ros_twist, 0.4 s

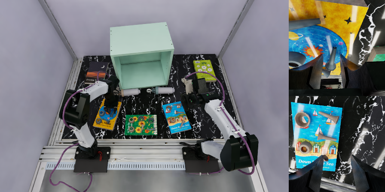R 250 -248 124, 45 17 -87, 35 -94 -1, 50. L 252 219 36, -2 1 -100, -7 -100 -1, 31. Camera -170 -14 957, 51 3 -86, 1 -100 -2

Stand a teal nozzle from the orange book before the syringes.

right_twist: {linear: {x: 0.000, y: 0.000, z: 0.000}, angular: {x: 0.00, y: 0.00, z: 0.00}}
right_gripper: {position: 0.050}
left_twist: {linear: {x: -0.001, y: -0.002, z: -0.004}, angular: {x: 0.00, y: 0.00, z: -0.01}}
left_gripper: {position: 0.002}
